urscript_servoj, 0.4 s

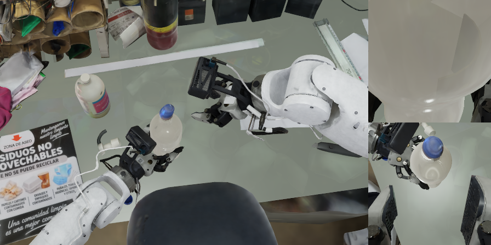R joints 30 -34 -6 -107 17 -16 50, 447 -77 388, 30 71 -64, 92 -39 0, 55. L joints 57 -58 -32 -90 54 -4 4, 484 -9 122, 63 -76 -14, -78 -63 -3, 77. Camera 60 10 1230, 38 -6 -92, -14 -99 0
servoj([0.5278, -0.5860, -0.1134, -1.8621, 0.2881, -0.2726, 0.8764]) # right
rq_move(138) # right
servoj([0.9886, -1.0119, -0.5640, -1.5684, 0.9413, -0.0703, 0.0663]) # left
rq_move(92) # left

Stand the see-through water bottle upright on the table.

rq_move(137) # right
servoj([1.0117, -1.0229, -0.5725, -1.5631, 0.9326, -0.0596, 0.1041]) # left
rq_move(177) # left
